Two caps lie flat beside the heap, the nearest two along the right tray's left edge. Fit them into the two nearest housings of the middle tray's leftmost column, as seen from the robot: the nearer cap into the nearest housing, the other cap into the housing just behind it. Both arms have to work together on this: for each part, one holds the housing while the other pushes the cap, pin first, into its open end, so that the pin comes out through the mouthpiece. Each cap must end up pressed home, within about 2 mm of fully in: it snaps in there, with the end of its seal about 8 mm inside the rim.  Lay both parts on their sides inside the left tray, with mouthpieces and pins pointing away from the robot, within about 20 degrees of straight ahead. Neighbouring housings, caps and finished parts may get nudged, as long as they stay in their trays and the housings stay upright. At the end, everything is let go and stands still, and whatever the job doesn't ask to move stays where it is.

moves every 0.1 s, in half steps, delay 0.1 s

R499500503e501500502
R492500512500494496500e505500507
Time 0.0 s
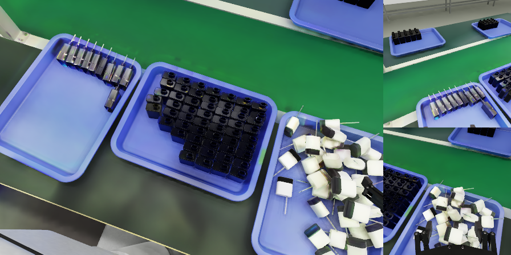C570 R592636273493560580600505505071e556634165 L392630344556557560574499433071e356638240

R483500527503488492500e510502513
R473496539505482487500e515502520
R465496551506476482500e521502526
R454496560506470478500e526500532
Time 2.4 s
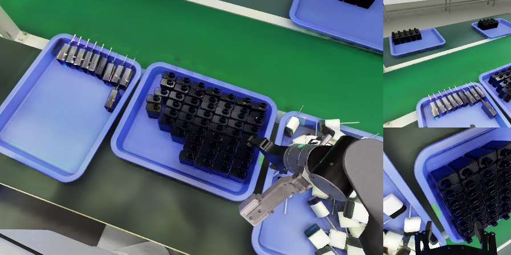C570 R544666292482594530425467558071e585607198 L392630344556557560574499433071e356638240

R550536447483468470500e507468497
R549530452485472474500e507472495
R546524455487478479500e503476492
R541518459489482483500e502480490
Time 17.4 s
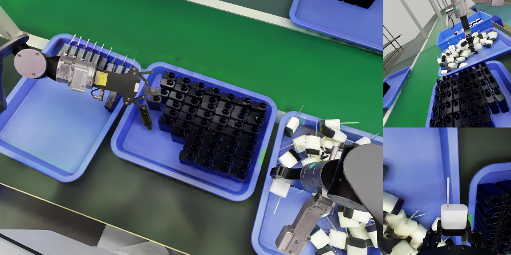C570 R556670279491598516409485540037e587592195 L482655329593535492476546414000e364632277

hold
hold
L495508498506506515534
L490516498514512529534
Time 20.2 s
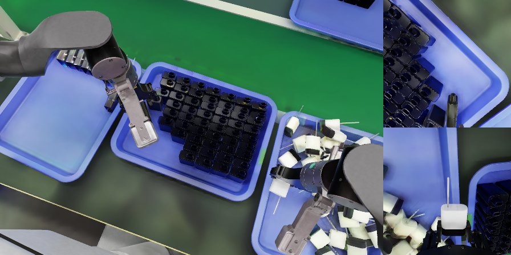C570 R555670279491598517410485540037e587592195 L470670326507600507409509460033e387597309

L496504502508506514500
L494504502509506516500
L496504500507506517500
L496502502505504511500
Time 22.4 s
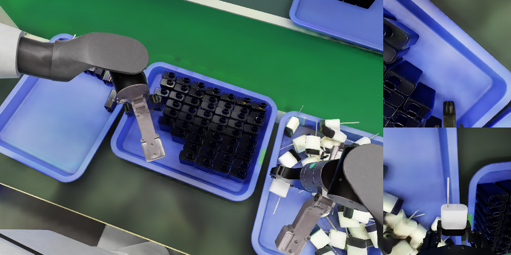C570 R555670279491598517410485540037e587592195 L470680327496599513406500466033e400584312

L499510503
L498512501
L497512499e513486499
L499512498e515482500
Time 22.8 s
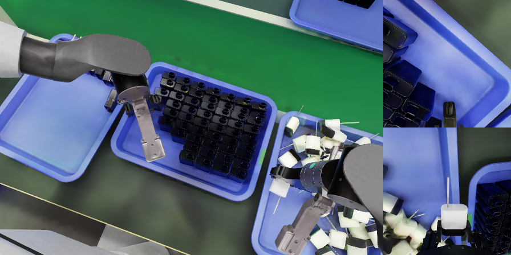C570 R555670279491598517410485540037e587592195 L470682327496599513406501466033e401582312

L499508503
L499508503
L498508501
L499510498
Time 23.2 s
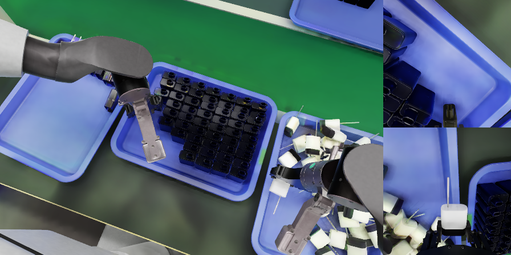C570 R555670279491598517410485540037e587592195 L470684327496599514406501466033e403581312

L499510498e511490500
L499510498e511488500
L496508502
L496510500
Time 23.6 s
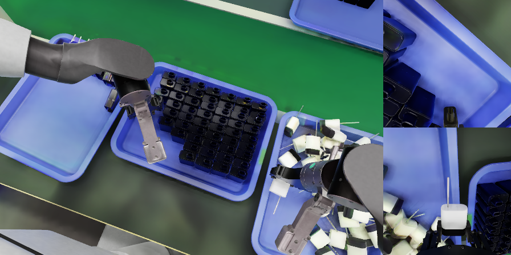C570 R555670279491598517410485540037e587592195 L470685327496599514406501466033e404580312

L499510498
L499510498
L499508498
L499504498
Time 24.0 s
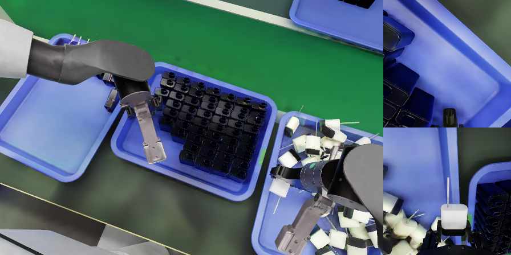C570 R555670279491598517410485540037e587592195 L470687327496599514406501466033e405580312

hold
hold
hold
L500502500500502500467
L500502500500502500467
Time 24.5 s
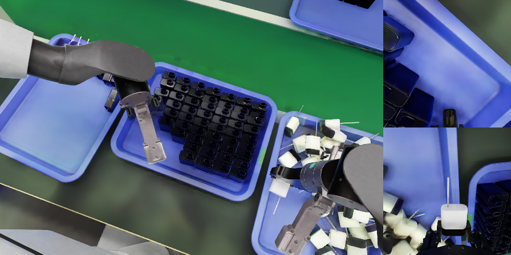C570 R555670279491598517410485540037e587592195 L470687327496599514406500467023e405580312

L499500498500500500477
L499500498500500500478
L499500498500500500478
hold
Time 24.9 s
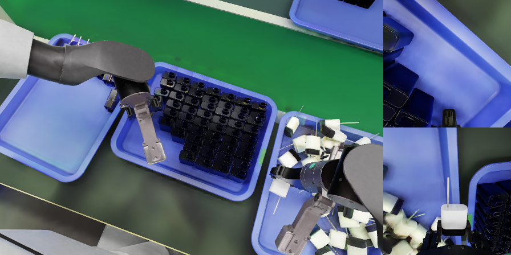C570 R555670279491598517410485540037e587592196 L470687327496599514406501467023e404580312

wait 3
R500496506499504503490 L498488501
R499492513497508503490 L497476499
R502488521499510503490 L501468502
R500488522500510504490 L503466501
R502488521500510504490 L503466501
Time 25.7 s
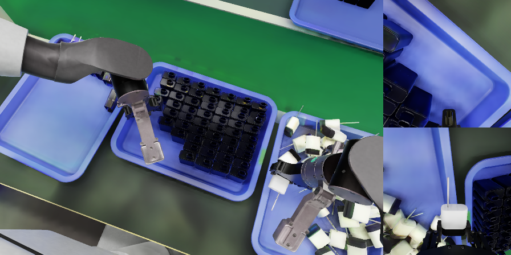C570 R555669282489598515413483546037e587592198 L469683326495599513406500467023e403578312

R502488521499510503490 L503466501
R499488520499510503490 L503464503e500466494
R499488520500508504490 L503464503e501464493
R502488521500508504490 L502464506
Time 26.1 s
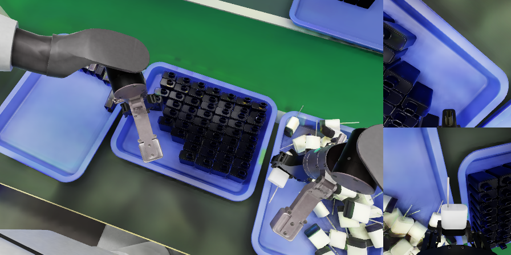C570 R555667285487598515416481551037e587593201 L469677326495599513406500466023e402574311

R502488521497510503490 L503468501
R500488522497510503490e502486521 L503466501
R500488522500510504490e501484517 L505466502
R502486521500510504490 L507466506503506497490e500466489
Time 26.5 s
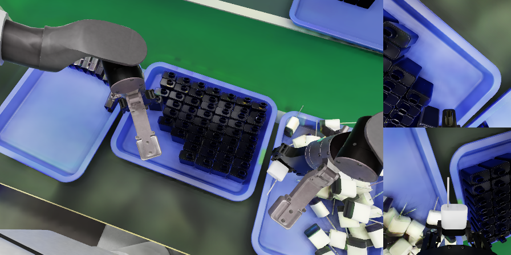C570 R555664289485598515421479558037e587592204 L469671326495599513406500467023e402568310

R501488519499510503490 L509466505505510496490e502462488
R501490517499508503490 L509468511507516497490
R499490518498508505490 L511470511508518494490
R501488519498510505490 L512472514510522494490
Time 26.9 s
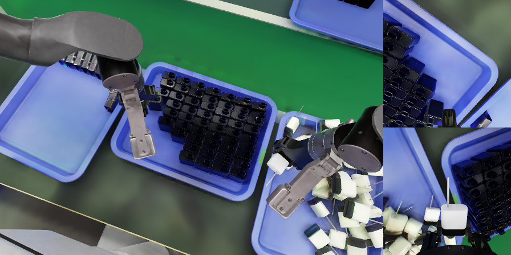C570 R554663291483597514425477563037e587591206 L470666327499599517403503475023e401564308

R501488519499510503490e501482517 L514472514510526494490
R501488519499510503490e501480517 L517474515512526493490
R501488519499508503490 L515474515512526493490
R501488519499508503490 L514474514512526493490
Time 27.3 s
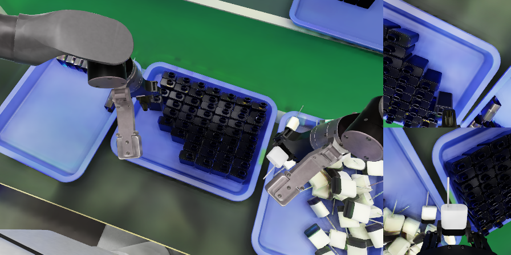C570 R554660295481597514431476568037e587589209 L473661329507597524401509493023e398561307

R501490517497510503490 L514474514512526493490
R501490519498510505490 L516474513512526493490
R499488520500510504490e498480516 L515474515512526493490
R499488520499510503490e498476516 L514474514512526493490
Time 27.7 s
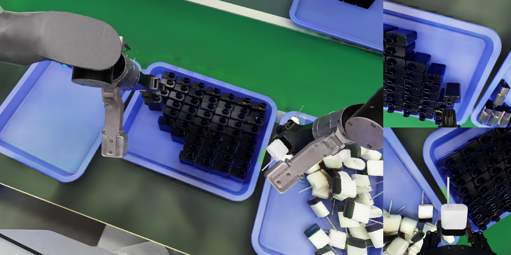C570 R554658298478596514438474574037e587587212 L477656332518594530402514516023e394559305

R501488519499508503490 L514474514512526493490
R501488519499508503490 L514474514510526494490
R502490516497510503490 L514474514510526494490e472508496
R501490517497510503490 L515474515512526493490e471512497
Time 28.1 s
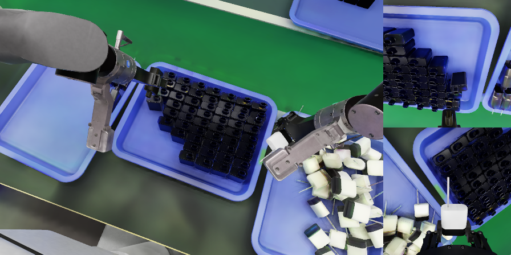C570 R554656301476596515443474578037e587584215 L479651335528590533408516536023e389558303

R501488519499512503490e497478514 L518476512511526491490
R499488520501512502490e496474512 L515476511510526492490
R501486519500512500490 L514474512510526494490
R499486518500514500490 L513472516512524493490
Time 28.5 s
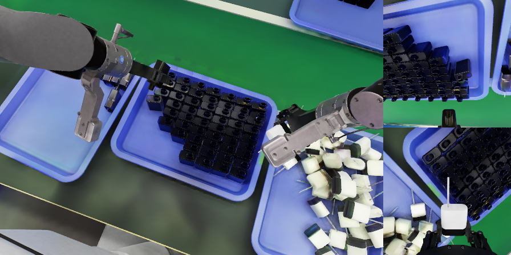C570 R554654305476596516451473583037e586582217 L483647336540586532418517555023e384559302

R498488516500514500490 L516472517512524493490
R498488516500514500490 L513474516512526493490
R496488517502514499490 L513474516512526493490e479514496
R499486518502516499490e496476506 L513474516512524493490
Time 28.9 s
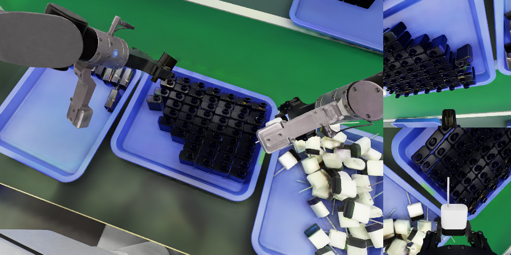C570 R554652308477596518459474587037e586581218 L485643338549582531429516569023e381560301

R496486517503516501490e496472506 L517474515512524493490
R498486516502516499490 L517476515518522497490
R495488515502514499490 L519478516523520499490
R493488516502514499490 L522480511529516501490
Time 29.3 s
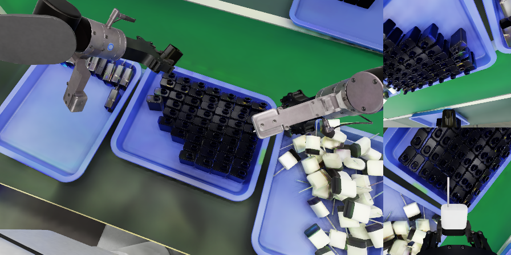C570 R553650311480595523471472592037e585577219 L489638342557576532444507583023e380561301

R495488515502514499490 L523484508532512504490
R493486516502514499490 L524490505536510509490
R494486518502516499490e494478511 L524492505539508510490
R492486518502516499490e492476512 L525492503539506510490
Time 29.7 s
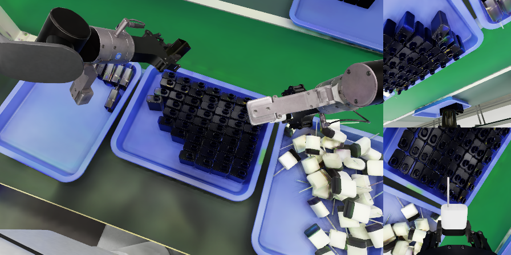C570 R553647314483595526483471594037e584576221 L493636344556569547450483585023e384559302

R496486517501516497490 L524494501539506510490
R494486518502516499490 L526494500539506510490e545502514
R493488516502514499490 L524498501537506511490e545508516
R494486518502514499490 L528496499537506511490
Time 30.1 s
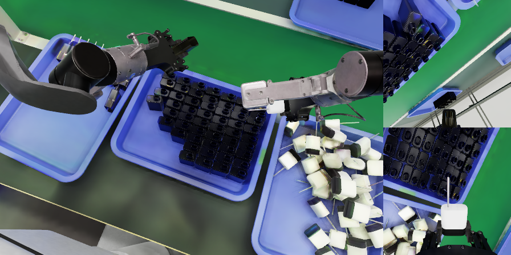C570 R553645317487595528494471595037e583573223 L497634345553557563455456578023e393558304

R494486518502516499490 L526496500539506510490
R494486518502516499490 L525498498540506512490
R494486518502516499490e490478513 L523500499538506513490
R495484519502516499490e490478513 L526498500537506511490e553524513
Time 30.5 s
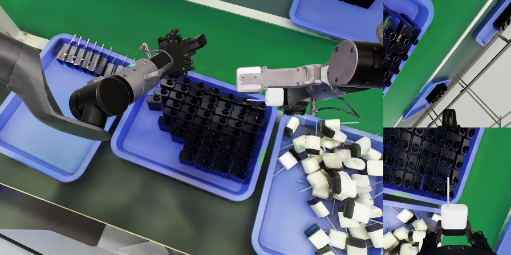C570 R551643320490595530506470595037e582571225 L502633346551541575462432563023e404560307

R499484518503516497490 L524498505539504510490e549532514
R497486519504518498490 L525500503537504511490
R494486518503516501490 L525500503538506513490
R494486518502516499490 L525496503540506512490
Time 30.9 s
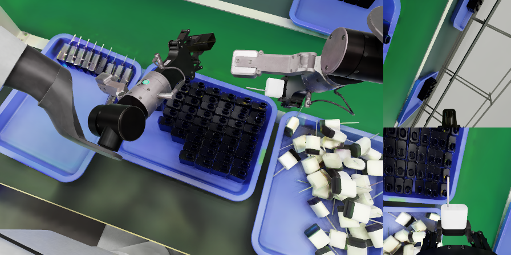C570 R551640324495594533517469593037e581569228 L506632347552523583470415543023e414565308

R497486519502516499490 L523498503540504512490e537550511
R494486518502516499490 L525498503537504511490e523560514
R496486517502516499490 L521502504532502509490
R495490513502510499490 L516500502522502506490
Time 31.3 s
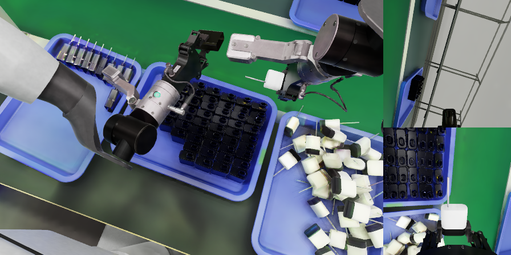C570 R551638326499594533527468591037e580568230 L510631347553506585477405521023e420572310

R496490512502508499490 L510502504519502505490
R496492512503510501490 L513496505524502505490e474580511
R497492514503510501490 L509500507522500506490e481572506
R497496508 L502506506512498502490
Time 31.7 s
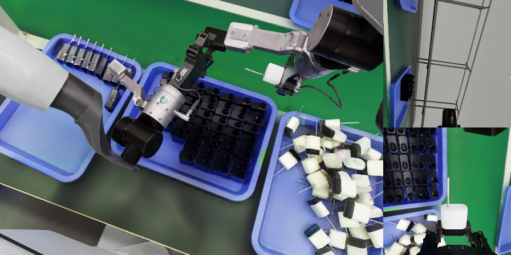C570 R551636329502594535535467588037e579567232 L514630347555493583483401503023e418586312

R497494508500506500490 L506500504512500502490
R497494508500508500490 L510494504517502504490
R498494510500508500490 L512494504519502505490e495536498
R498494510500506500490 L508498503517500504490e491542499
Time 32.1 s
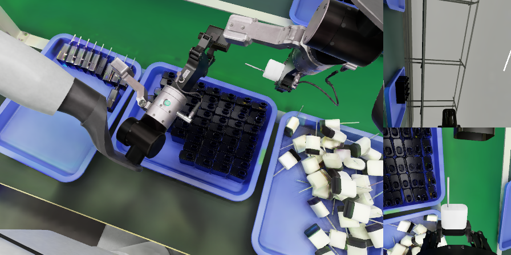C570 R550636330504594535539467586037e578567233 L515629348557486581485401494023e418590312

R499496507 L502504506510498502490
R499496507502504499490 L506498504512500502490
R499496507502506499490 L508494503514502503490
R495494509500506500490 L508498503515502505490e501516497
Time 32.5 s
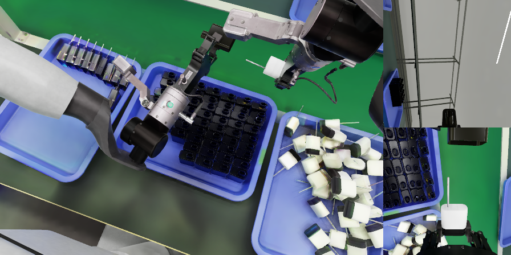C570 R550635331506594535542466584037e577566235 L516630348558480579487402484023e418596312

R497494508500506500490 L508496503515500505490e501518497
R497496508500506500490 L505500507512500504490
R496496506500506500490 L508494503512502502490
R496496506502506499490 L508496503514500503490
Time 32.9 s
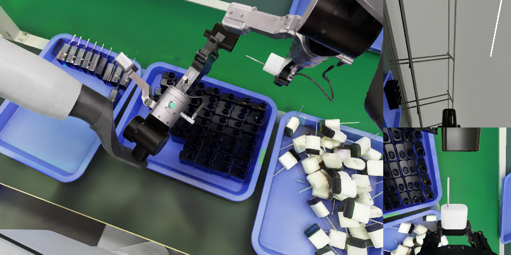C570 R550634332507594534545466583037e576566236 L518630348559475577490403476023e419597311

R497496508503506501490 L509492501516500502490
R496496506501504502490e492486506 L509496501514502503490
R498496505e490482506 L507498501510502502490
R502496506 L503498503
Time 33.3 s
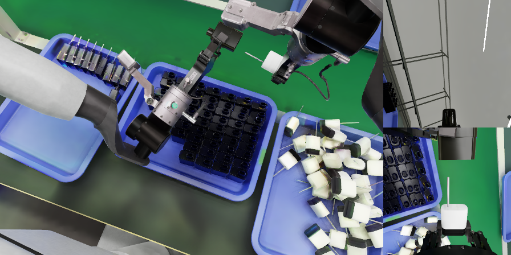C570 R550633333507593535549466581037e575565237 L519629348560469574492406467023e421598311

L503496501
L503494501
L502494499
L502496499
L501496502
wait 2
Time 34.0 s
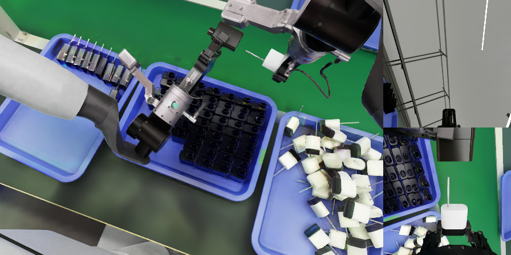C570 R550633333508593535549466580037e575564238 L519629349560468573492406466023e421598311

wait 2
R482496509e488496518
R445492529497500499490e467492546
R433490532e461492553
R456494518e476496531
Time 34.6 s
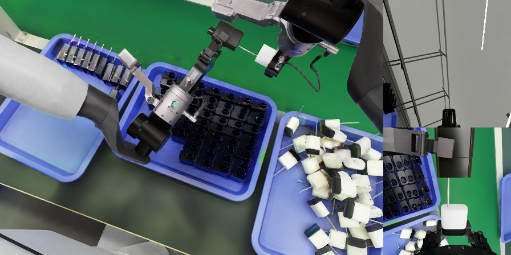C570 R541632337508594534548467581037e571563242 L519629349560468573492406466023e421598311

R490498506
hold
hold
hold
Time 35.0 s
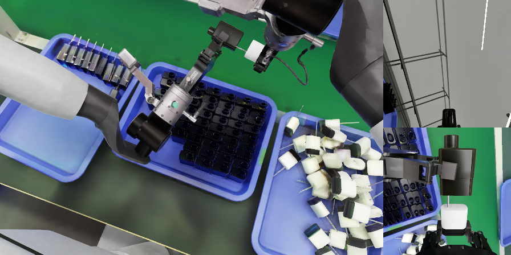C570 R540632338508594534548466581037e569563245 L519629349560468573492406466023e421598311

R491498504
R484496509
R480496510
R482496509
R482496509
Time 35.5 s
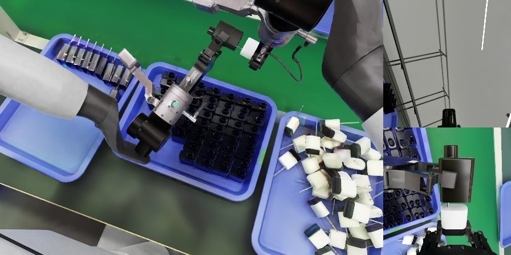C570 R537631340508594534548466581037e567562247 L519629349560468573492406466023e421598311

R484496509e482484509
R490498506e483482507
R497496508
R492496508
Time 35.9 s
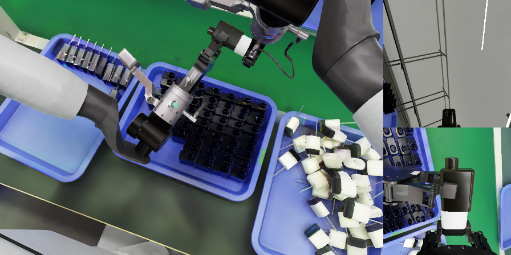C570 R535631341508594534549467581037e565560249 L519629349560468573492406466023e421598311

R490498506
R489498505
R491498504 L503500497
R491500504e486484504 L503500497
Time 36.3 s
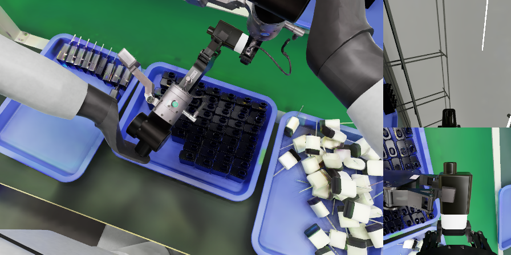C570 R533631342509594534548466581037e563560250 L519629349560468573492406466023e421598311

R491500504e484482504 L501500497
R493498503
R493498503
R493500503
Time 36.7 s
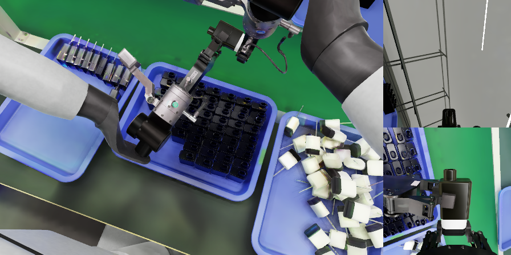C570 R532630343508594534549466581037e562558251 L519629349560468573492406466023e421598311

R493500503
R493500503e484486504
R491500504e484484504
R493498505
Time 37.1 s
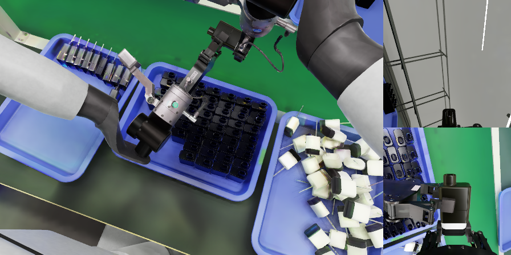C570 R530630344508594534549467581037e560557251 L519629349560468573492406466023e421598311

R495500504
hold
hold
hold
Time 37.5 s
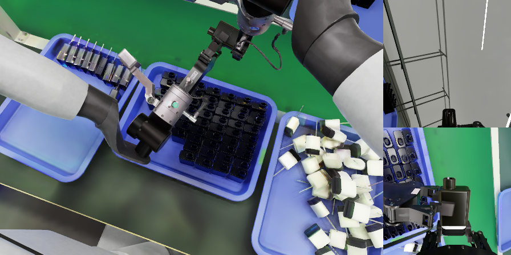C570 R529630344508594534548466581037e559556252 L519629349560468573492406466023e421598311

hold
R499502498499500498514
R499502498499500498509
R501500497500500500507
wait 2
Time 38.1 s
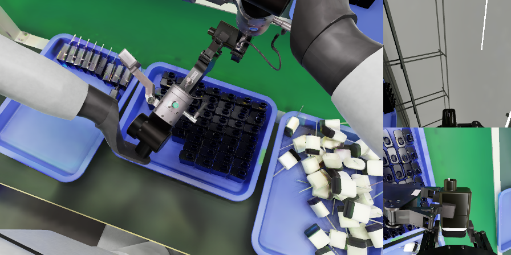C570 R529630344509594534548466581045e559556252 L520628348561468573492406466023e421598311

hold
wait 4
R511500495e506500493
R533502484e521498478
R540504481e524500475
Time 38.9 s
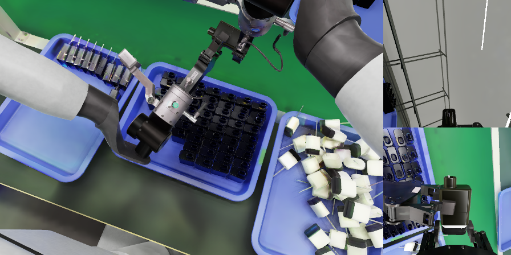C570 R532630343509594534548466581045e560556251 L520629349560468573492406466023e421598311

R525504487e515500485
R507504495
hold
hold
